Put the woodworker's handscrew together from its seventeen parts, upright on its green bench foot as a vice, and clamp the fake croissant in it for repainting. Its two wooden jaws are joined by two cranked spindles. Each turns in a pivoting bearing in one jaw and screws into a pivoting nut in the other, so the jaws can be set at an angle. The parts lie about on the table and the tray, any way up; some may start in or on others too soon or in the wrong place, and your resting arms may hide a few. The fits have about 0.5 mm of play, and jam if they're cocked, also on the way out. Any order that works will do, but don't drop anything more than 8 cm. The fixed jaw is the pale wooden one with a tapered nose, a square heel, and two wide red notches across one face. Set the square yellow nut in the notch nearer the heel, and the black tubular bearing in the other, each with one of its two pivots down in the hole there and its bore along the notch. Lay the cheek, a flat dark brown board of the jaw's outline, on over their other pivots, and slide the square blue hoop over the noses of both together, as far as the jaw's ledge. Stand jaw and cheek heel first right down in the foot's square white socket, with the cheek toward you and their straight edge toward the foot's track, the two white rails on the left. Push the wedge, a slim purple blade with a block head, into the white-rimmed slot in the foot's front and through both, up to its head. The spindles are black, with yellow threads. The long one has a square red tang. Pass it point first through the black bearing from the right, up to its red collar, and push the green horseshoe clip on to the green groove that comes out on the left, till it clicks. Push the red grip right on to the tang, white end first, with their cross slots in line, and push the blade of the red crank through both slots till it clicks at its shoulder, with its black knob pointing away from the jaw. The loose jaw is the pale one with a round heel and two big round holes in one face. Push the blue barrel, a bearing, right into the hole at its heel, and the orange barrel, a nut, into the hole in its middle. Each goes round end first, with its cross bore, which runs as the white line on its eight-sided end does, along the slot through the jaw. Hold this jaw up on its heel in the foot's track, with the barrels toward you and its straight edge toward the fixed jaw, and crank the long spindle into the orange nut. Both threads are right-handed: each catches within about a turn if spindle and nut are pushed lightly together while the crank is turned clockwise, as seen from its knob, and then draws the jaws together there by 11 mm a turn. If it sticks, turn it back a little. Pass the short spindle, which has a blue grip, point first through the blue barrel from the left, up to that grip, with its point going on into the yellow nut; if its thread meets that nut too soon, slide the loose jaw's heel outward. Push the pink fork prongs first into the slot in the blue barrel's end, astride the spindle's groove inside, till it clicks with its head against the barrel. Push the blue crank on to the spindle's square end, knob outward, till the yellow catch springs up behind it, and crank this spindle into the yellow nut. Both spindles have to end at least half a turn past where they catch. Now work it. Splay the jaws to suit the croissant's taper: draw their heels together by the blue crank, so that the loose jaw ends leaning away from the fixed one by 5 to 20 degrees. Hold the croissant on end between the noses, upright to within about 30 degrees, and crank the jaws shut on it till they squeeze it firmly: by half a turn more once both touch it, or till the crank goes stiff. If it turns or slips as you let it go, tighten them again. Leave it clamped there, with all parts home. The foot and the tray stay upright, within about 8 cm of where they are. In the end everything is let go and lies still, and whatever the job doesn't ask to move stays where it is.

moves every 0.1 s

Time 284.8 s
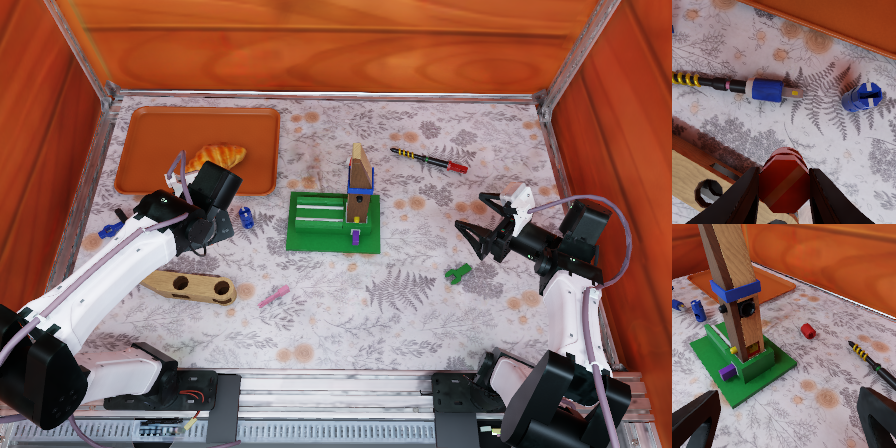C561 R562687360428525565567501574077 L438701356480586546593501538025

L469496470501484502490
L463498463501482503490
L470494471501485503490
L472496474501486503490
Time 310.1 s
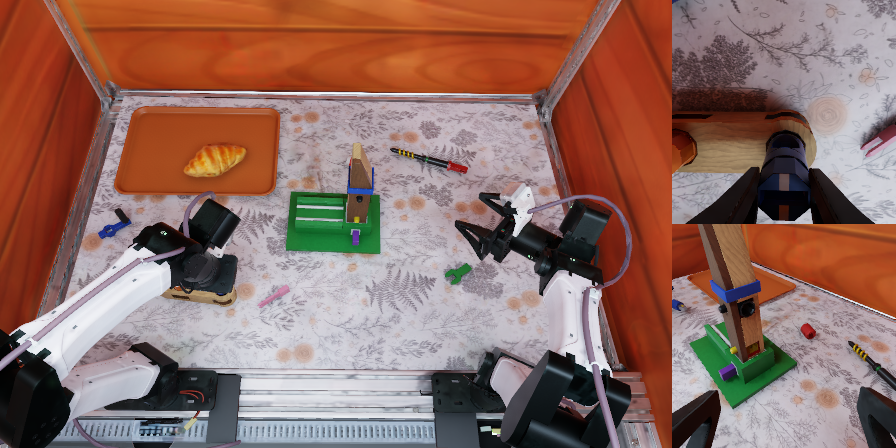C561 R562687360428525565567501574077 L446716336502597525599502487025

L500508501
L500506501
L500503500
hold
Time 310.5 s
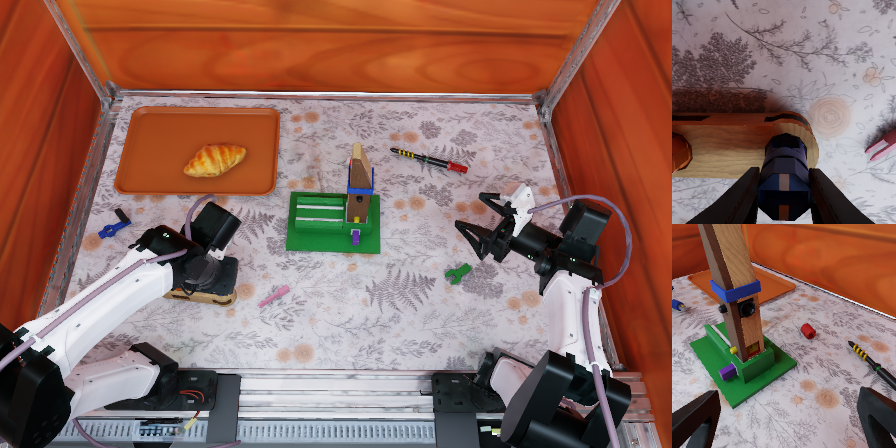C561 R562687360428525565567501574077 L445718336501597525599502487025

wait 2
L500502500
L500505500
L500508500
L500509500
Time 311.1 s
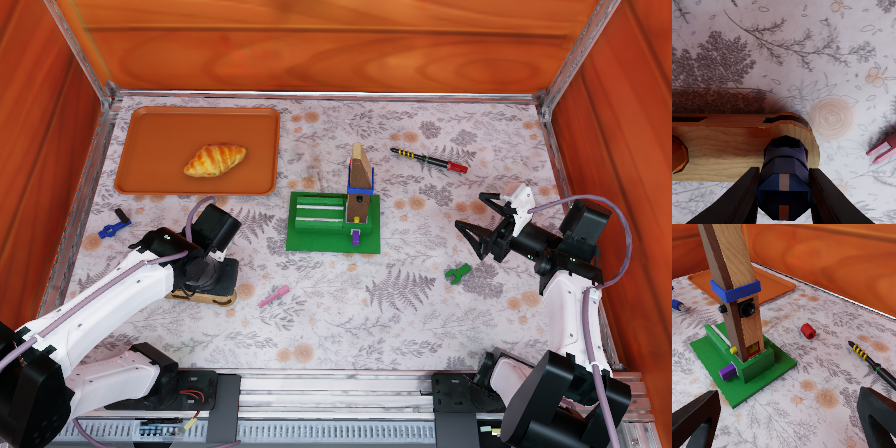C561 R562687360428525565567501574077 L445720336501597525599502487025

L500508501
L500508501
L500508501
L501507501
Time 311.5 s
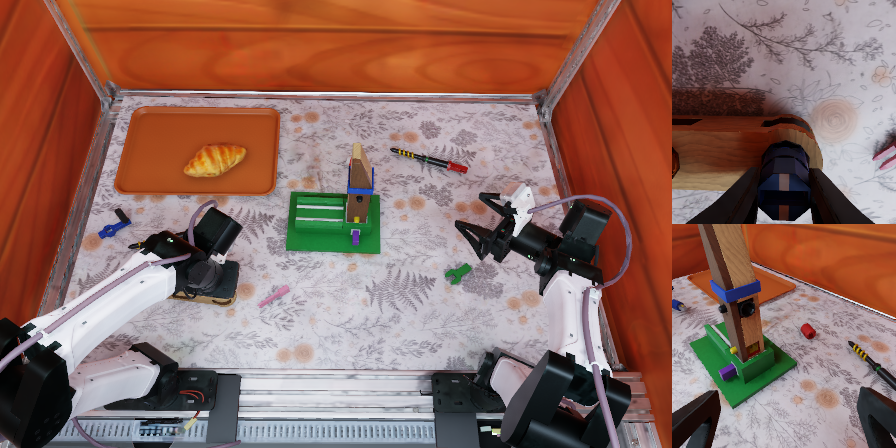C561 R562687360428525565567501574077 L445722335501597525599502487025

L501507501
L501508501
L500507501
L501507501
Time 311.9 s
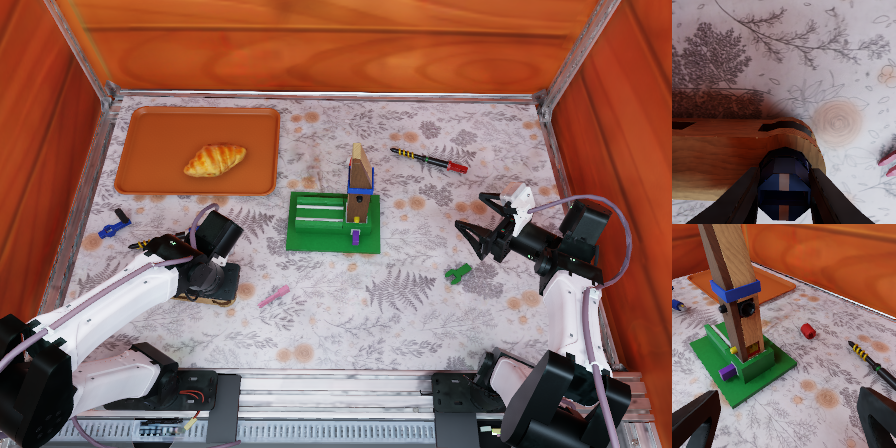C561 R562687360428525565567501574077 L445725335501597525599502488025

L501507501
L501506501
L500503501
hold
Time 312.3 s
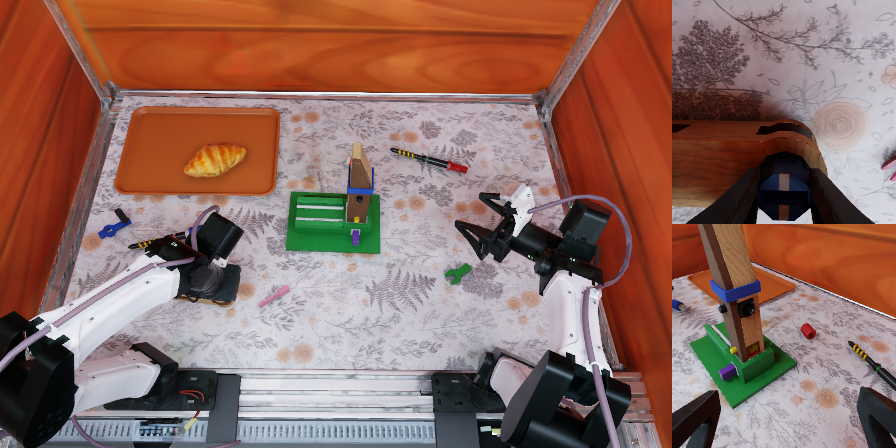C561 R562687360428525565567501574077 L445726335501597525599502488025

L500500500
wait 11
L500500500500500500528
L500500500500500500528
L500500500500500500524
hold
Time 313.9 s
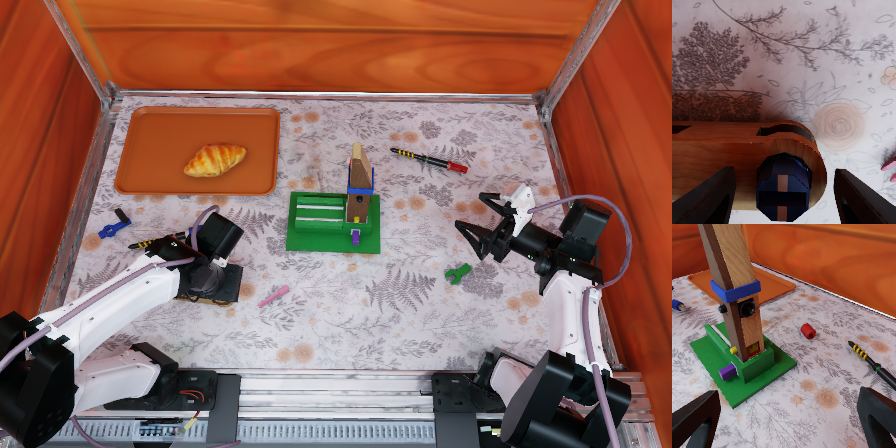C561 R562687360428525565567501574077 L445726336501597525599502488051

hold
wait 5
R503505507500498499469 L500495498
R506509513499497499469 L500490497
R512515524499495497483 L499482496501500500500
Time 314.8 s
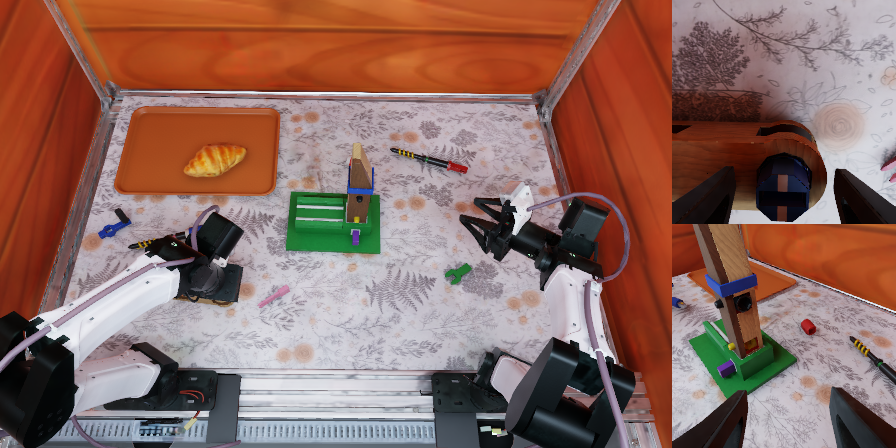C561 R563690362427526563566504575047 L445726335501597525599502488051

R516517531500493495500 L498474496502501499500
R517516532501492494500 L499468497503502499500
R516518531501492494500 L498469500505504498500
R515520528500491494500 L497473501506505497500
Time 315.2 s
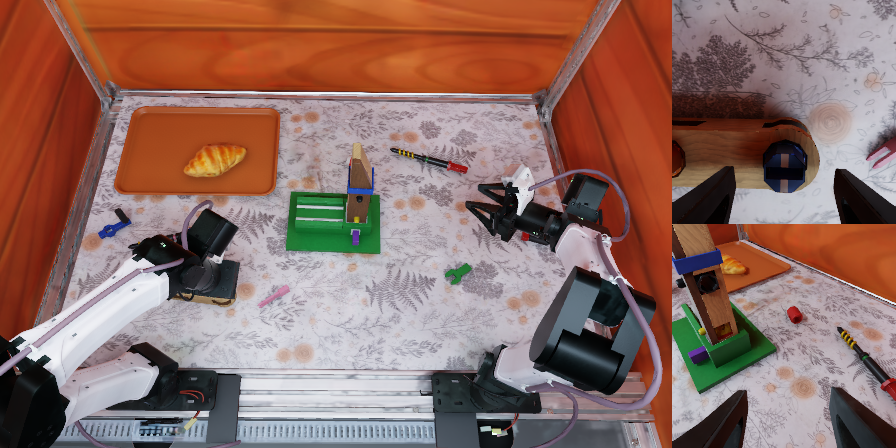C561 R569696374425531558562502579047 L445719336504595530599500488051

R516522529499491494500 L495476502507507497500
R512518520499493496500 L497480502505507497500
R512520519497494496500 L498481505507509496500
R512523519496493496500 L499482507508511495500
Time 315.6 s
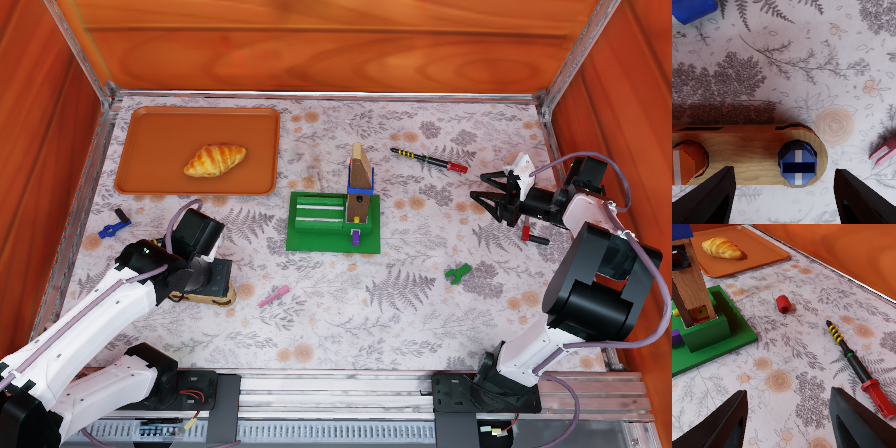C561 R574701383422535553556498583047 L442715337506593536599499485051

R517526528495493495500 L500480509511513493500
R512524519495494496500 L503484508509512494500
R511525516494494496500 L505486509510513493500
R512526517493493496500 L505486511512514493500
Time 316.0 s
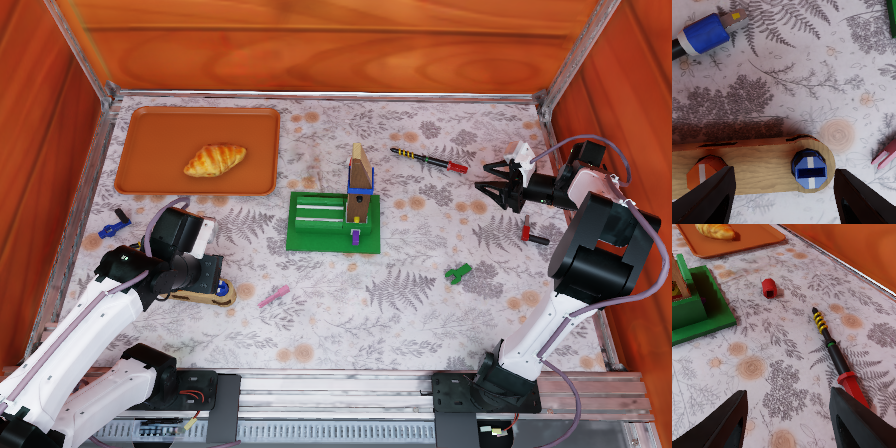C561 R579706393421539548550496586047 L440711339512589543598497479051

R516529526493493495500 L504484513514515492500
R510527515493494497500 L507484512513513493500
R508528511491494497500 L508482514514515492500
R509527514491493497500 L508481515516516491500
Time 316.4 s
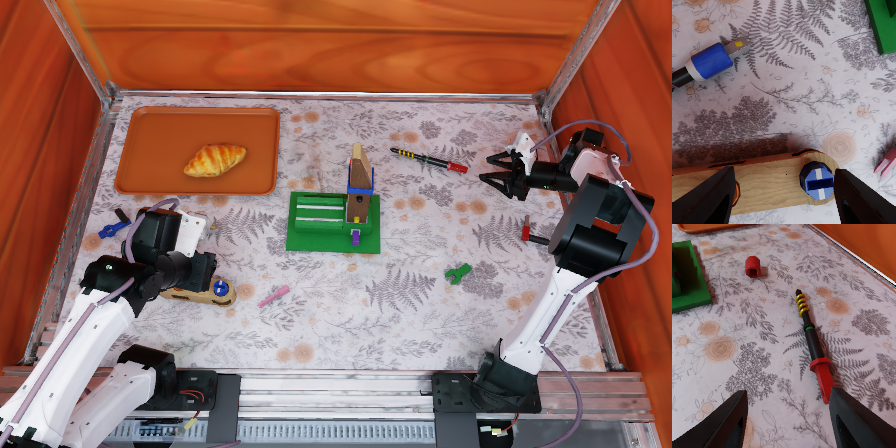C561 R584712402421545543546495589047 L438709342519584550596495473051

R511527519492493497500 L506479516517516491500
R511532518490493497500 L507475518520519490500
R509535515488492497500 L508471520523521489500
R502534513489493498500 L507469522526522488500
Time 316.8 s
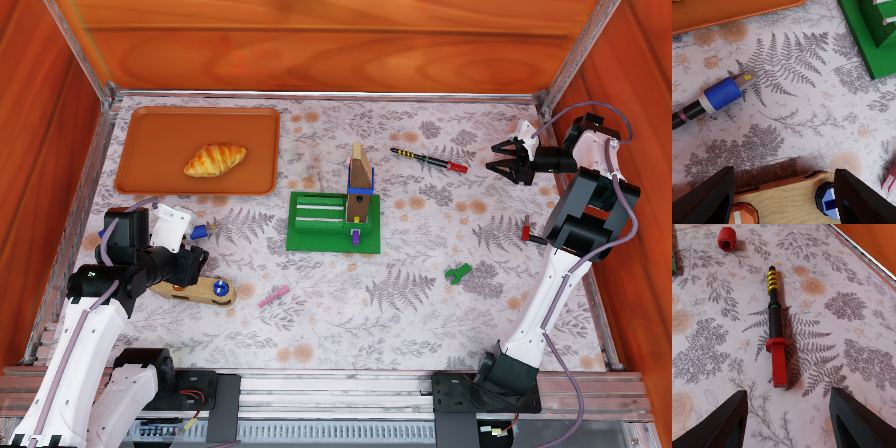C561 R591719414423550539540492591047 L435705346529575559593491465051

R493534508489494499500 L509466522528524488500
R482530497488495501500 L510463522530526488500
R478524497490496502500 L510461522531526489500
R482518494491497502500 L510462521530526489500
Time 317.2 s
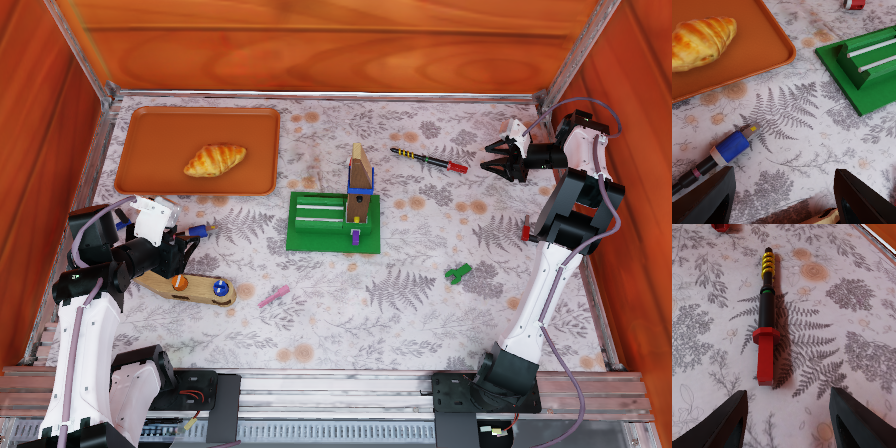C561 R588724417422553534536494593047 L433698352544558568587491451051

R488515494492498502500 L511465517528525490500
R494515493492499502500 L511468513526522492500
R495515493492500502500 L510469510524519493500
R495514493492500503500 L509470508522516494500
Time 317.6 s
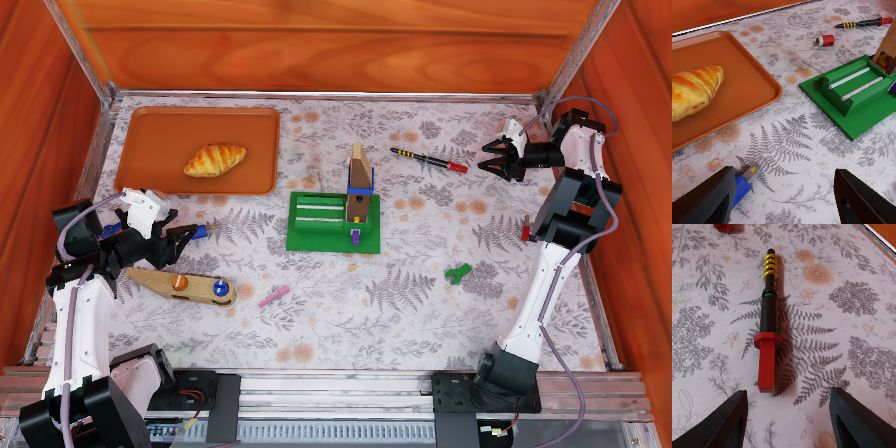C561 R587724417422553533536494593047 L433694357558543569579492439051

R495514492492500503500 L507474506519514495500
R495513493493500503500 L506476505518513495500
R496509495495500502500 L506479504516512496500
R496503497497500501500 L505480503515512496500
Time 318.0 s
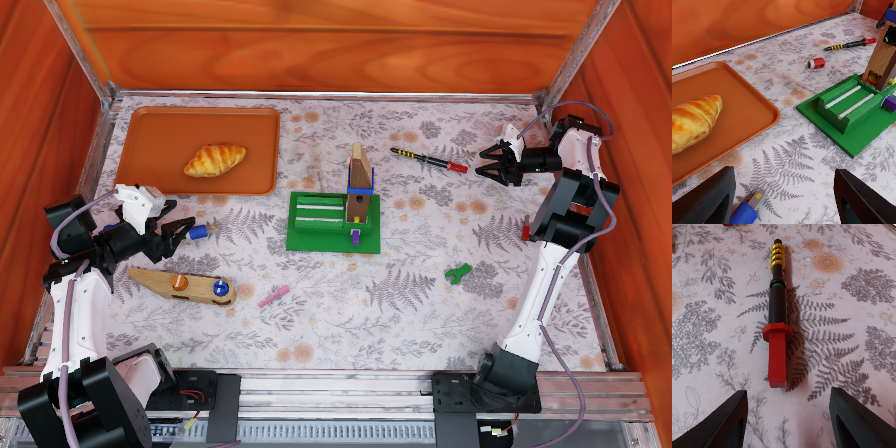C561 R587728415421553530536500593047 L432691359564534569574496433051

R497499499 L505480503514511496500
R498499499 L505482501512510497500
L505483500511508498500
L505484499510507498500
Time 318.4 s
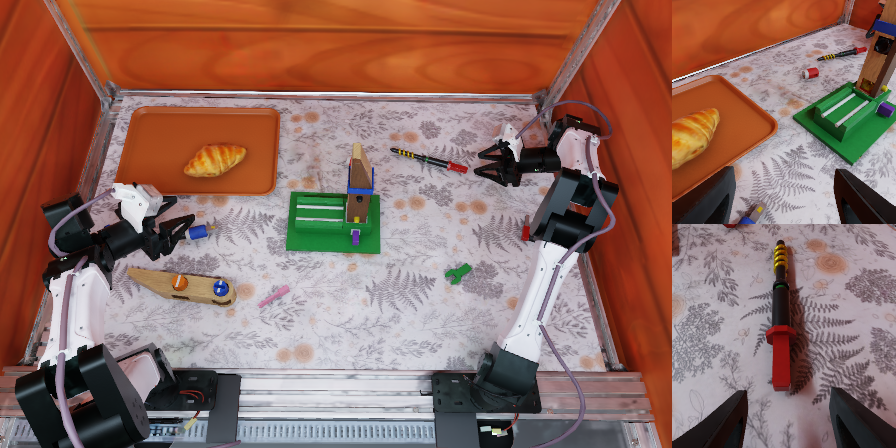C561 R586728415421553529536501593047 L433690360567529568572497430051

L505486499509506499500
L505488498507506499500
L504489498506505498500
L504491498505505498500
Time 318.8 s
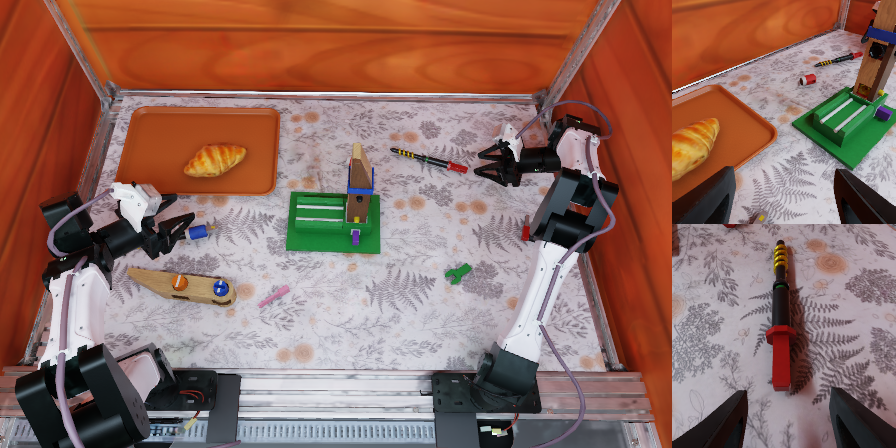C561 R586728415421553529536501593047 L433688360569526568570500429051

L503492498504504499500
L502495499503502500500
L501497500
L500498500
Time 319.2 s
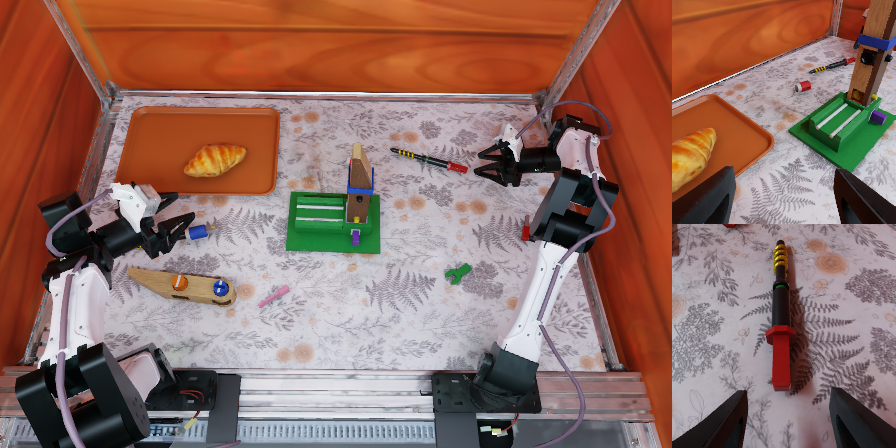C561 R586728415421553529536501593047 L434686360571523566568502427051

hold
hold
hold
hold
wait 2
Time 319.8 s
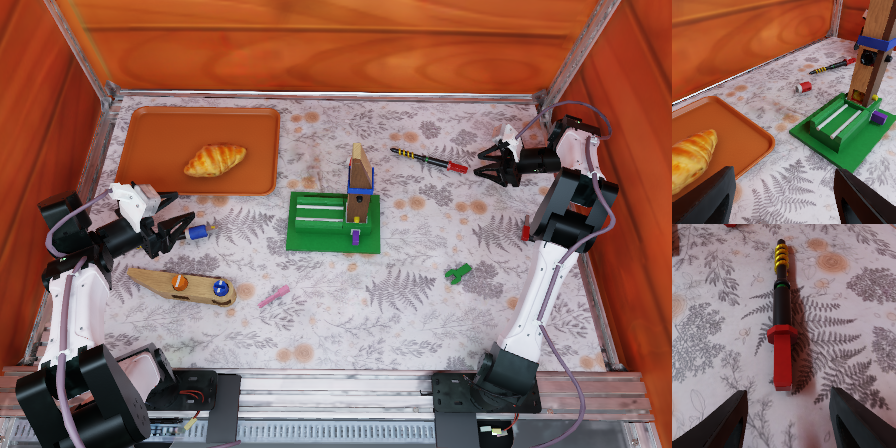C561 R586728415421553529536502593047 L434686360571523566568502427051

hold
hold
hold
R495502501
R489505502501499500500
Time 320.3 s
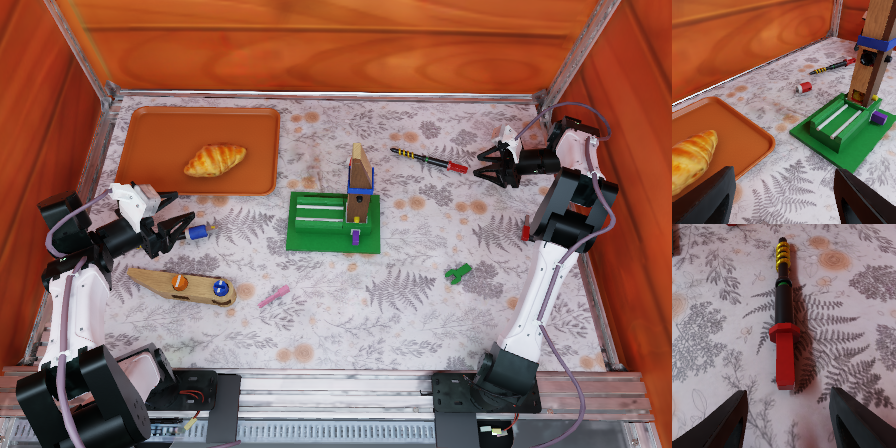C561 R585730414420553528536504593047 L434686360571523567568503427051

R483507505
R481502511505498498500
R482498512506499498500
R486494514507499498500
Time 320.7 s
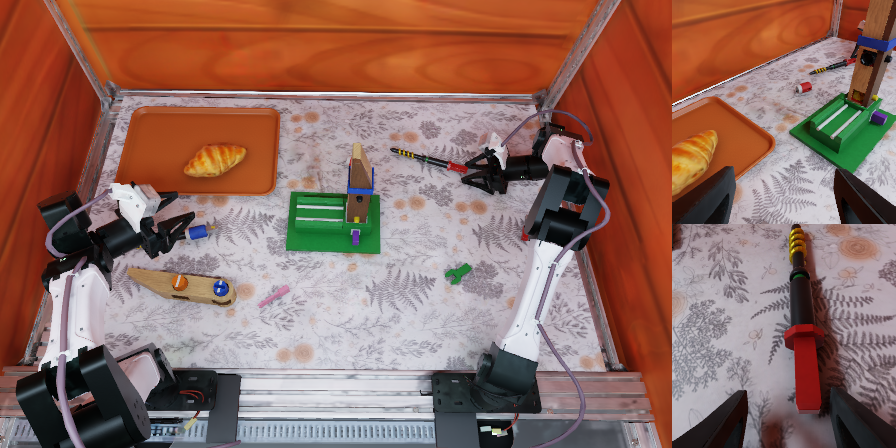C561 R579736413419553525534507594047 L434686360571523567568503427051

R491492514507500498500
R494489515507500498500
R493491513506500498500
R493491511506500498500
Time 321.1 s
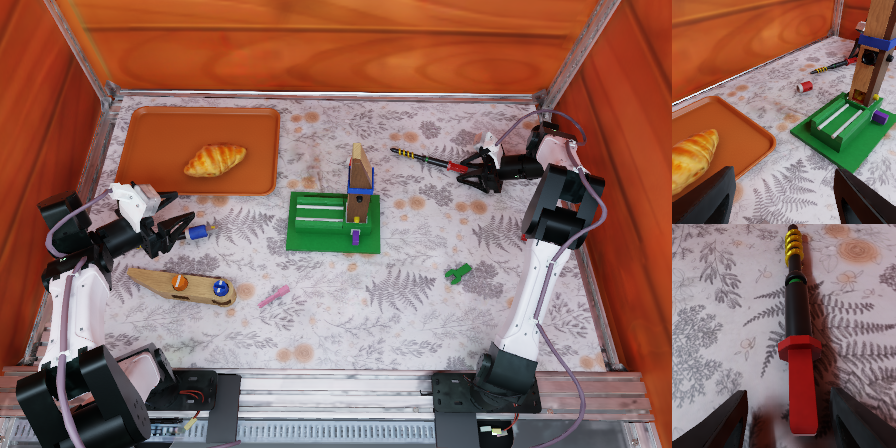C561 R577737415420553526534506594047 L434686360571523567568503427051

R492492510505500498500
R492492510505500498500
R493491510505500498500
R494491509505500498500
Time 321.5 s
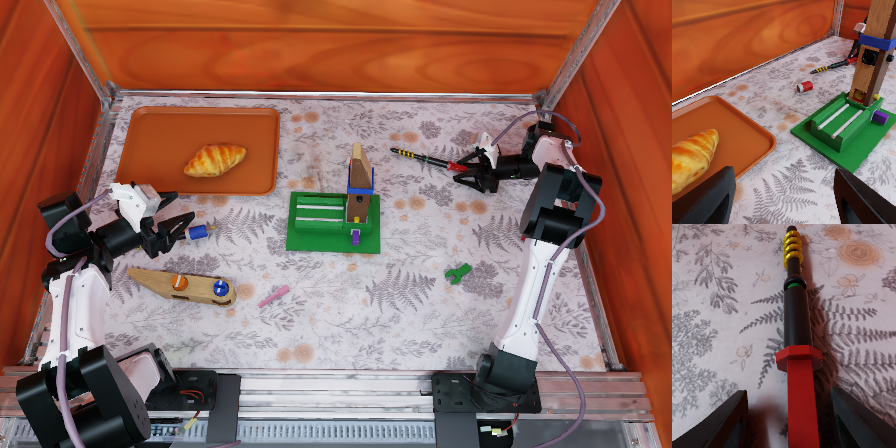C561 R576737416420553527535505594047 L434686360571523567568503427051

R496491508505500498500
R497491507505500498500
R497491507505499498500
R498491507504499498500
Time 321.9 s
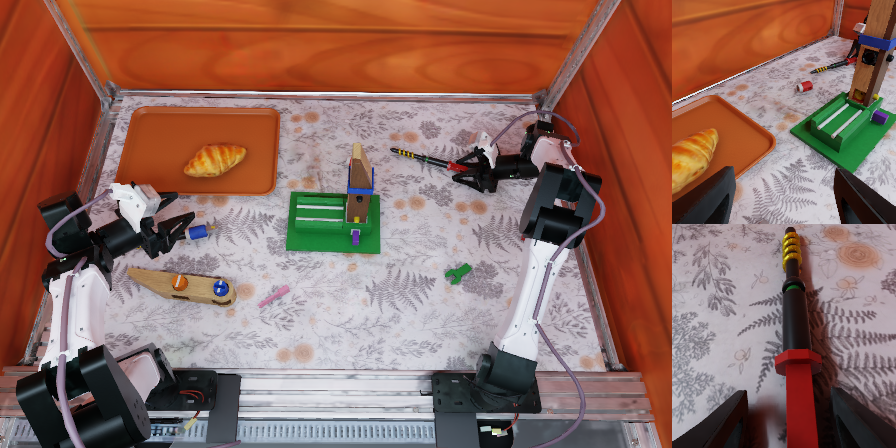C561 R575737416420553527535505594047 L434686360571523567568502427051

R498491506504499498500
R499491506504500499500
R501491505504500499500
R502492504
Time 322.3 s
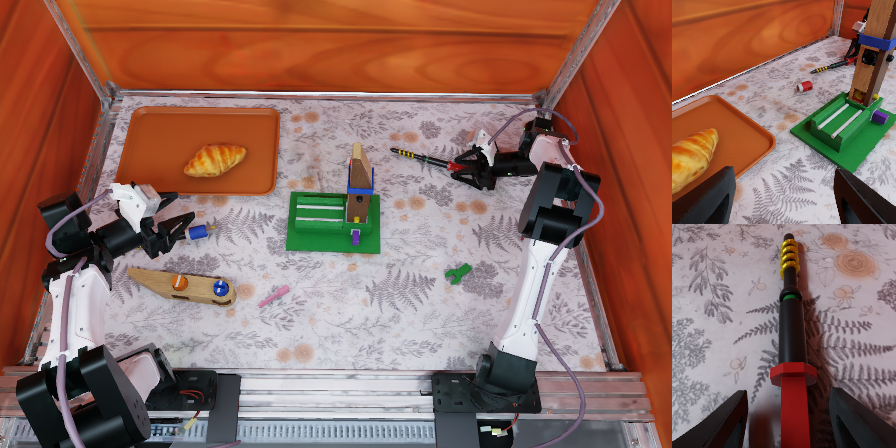C561 R574736417420553528534502594047 L434686360571523567568502427051

R502496502
hold
hold
hold
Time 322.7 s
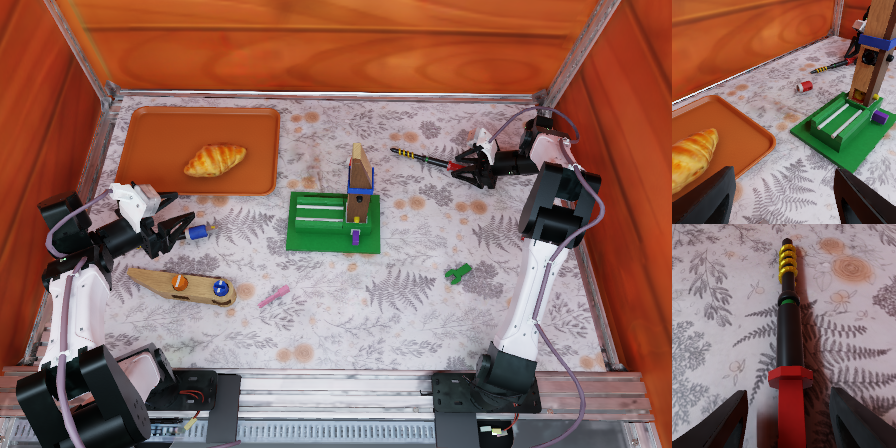C561 R575735418420553529534501594047 L434686360571523567568502427051

R501500500500500500460
R501500500500500500460
R501500500500500500474
R501500500500500500488
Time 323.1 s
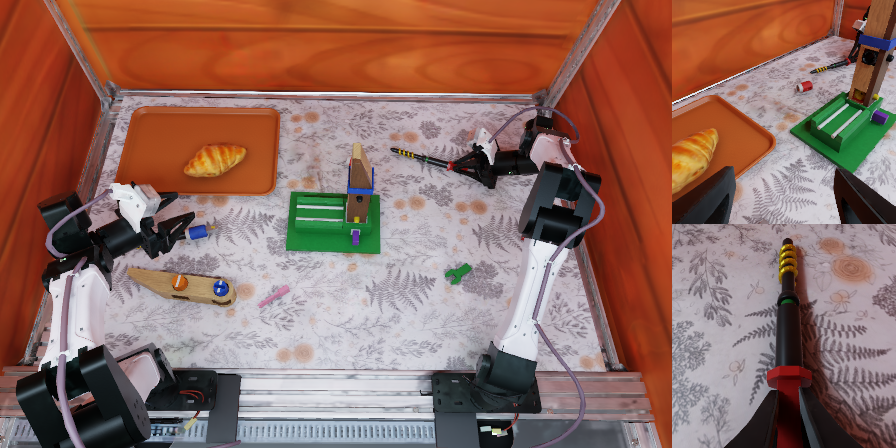C561 R575735418420553529534501594013 L434686360571523567568502427051

R501500500500500500488
R501500500500500500488
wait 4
R499496499
R499491499
R499480499
R499469498
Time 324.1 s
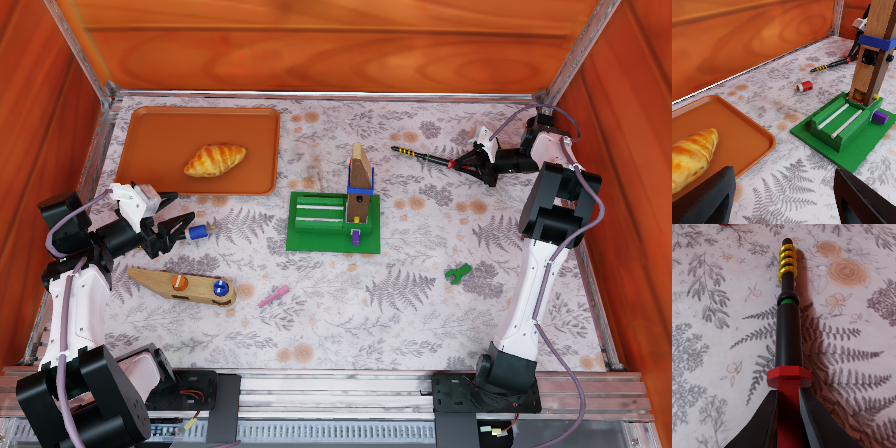C561 R575733418421554529534500594013 L434686360571523567568502427051

R501464499503500501490
R502461501507500501490
R505466504514500501490
R507474506519500501490
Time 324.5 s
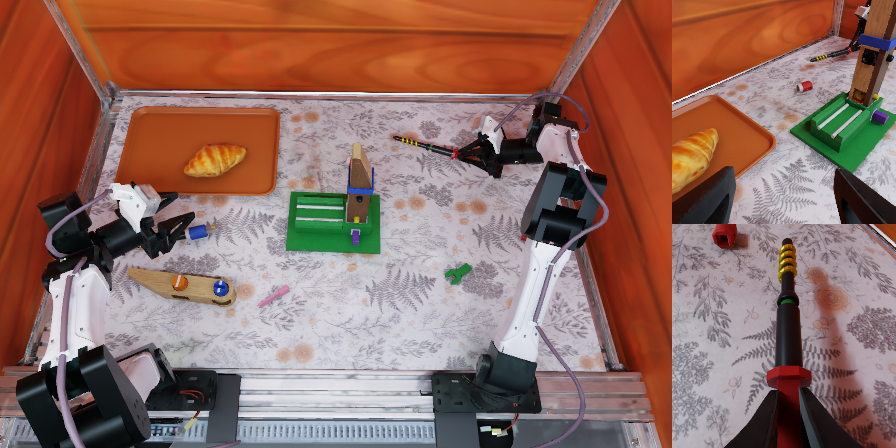C561 R575725419422553532534494594013 L434686360571523567568502427051

R510483505524500502490
R512486507528500502490
R512484506532499501490
R511478507535498499490
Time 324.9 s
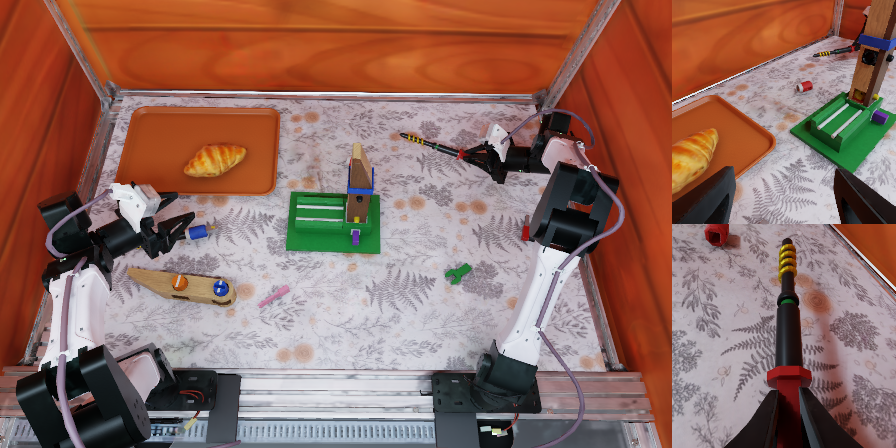C561 R579725418422546543537478591013 L434686360571523567568502427051

R509471504537497498490
R508468501539496497490
R506467495539495497490
R505468491538494496490
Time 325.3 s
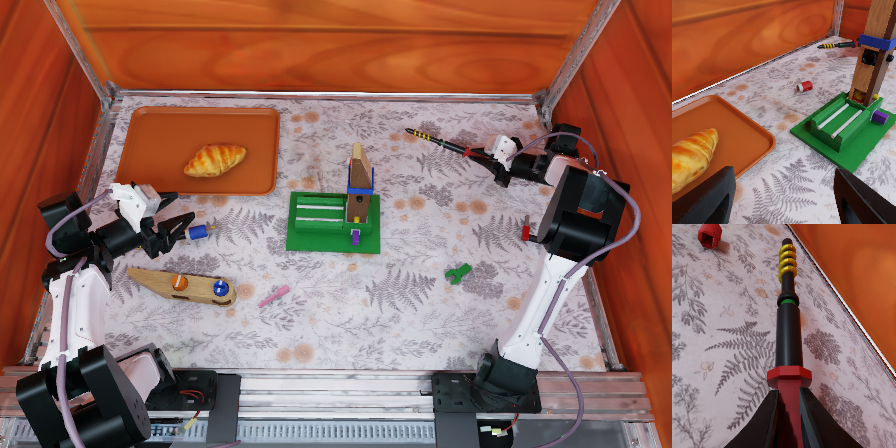C561 R581721417423534553535454581013 L434686360571523567568502427051

R504468486538494495490
R502468482537494494490
R500467477537494493490
R498466474537493491490
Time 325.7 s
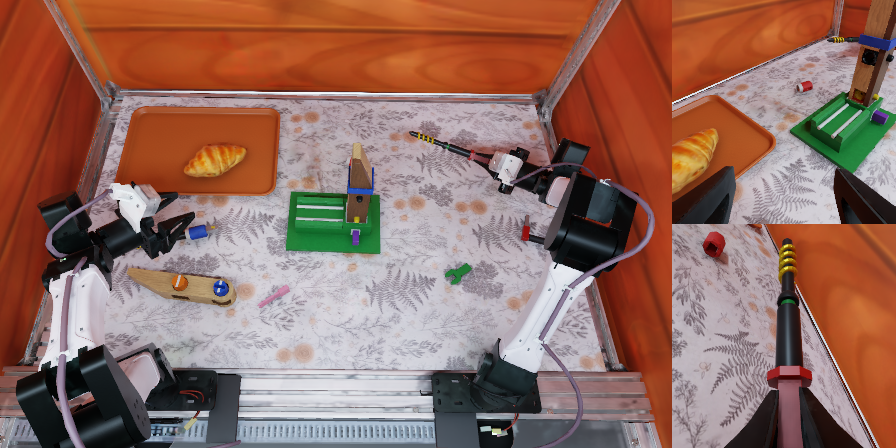C561 R582717412422524558532435569013 L434686360571523567568502427051

R496467469537493490490
R494468465537493489490
R492471460536493489490
R490472457535493488490
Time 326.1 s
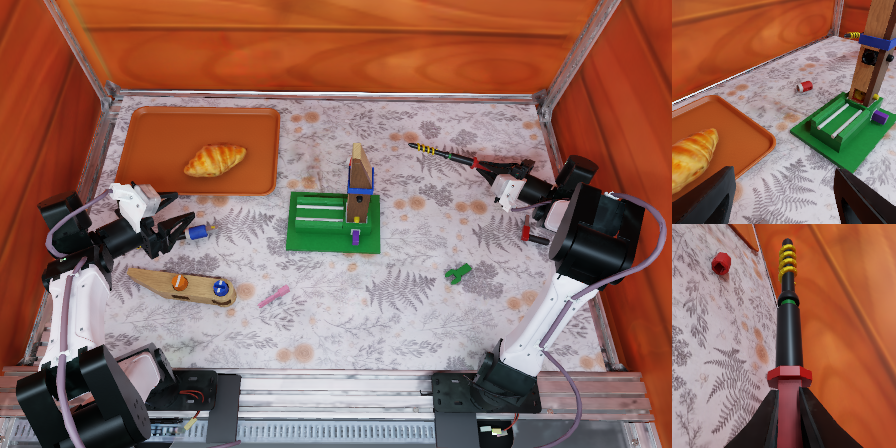C561 R580711402421512560524416549013 L434686360571523567568502427051

R488473455534493487490
R487474454533493486490
R490478465527495488490
R489482468524496489490
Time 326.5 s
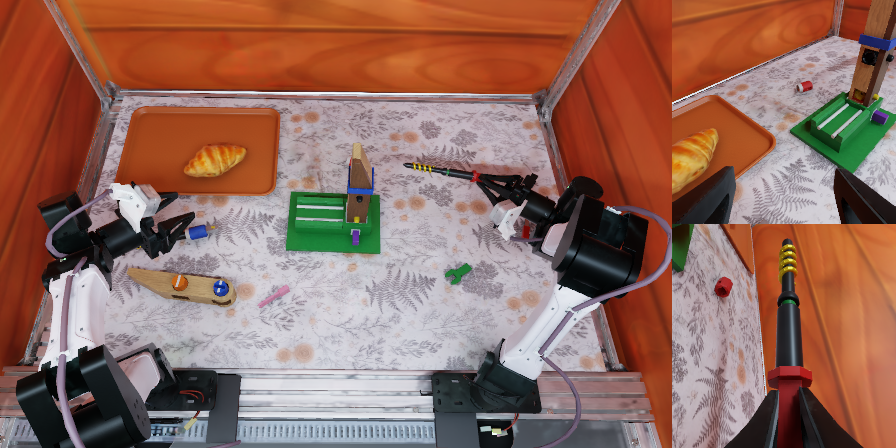C561 R577704389418503557513404524013 L434686360571523567568502427051

R489486470521497490490
R488489469517497491490
R491490476514498493490
R490491482511499494490
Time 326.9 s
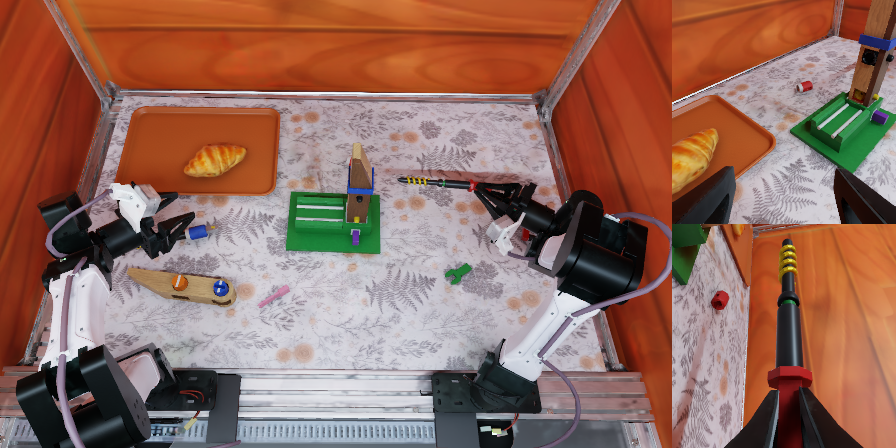C561 R573701382416501554506401511013 L434686360571523567568502427051

R490495486509500496490
R489498488506501497490
R489497490506501497490
R489498491504501498490
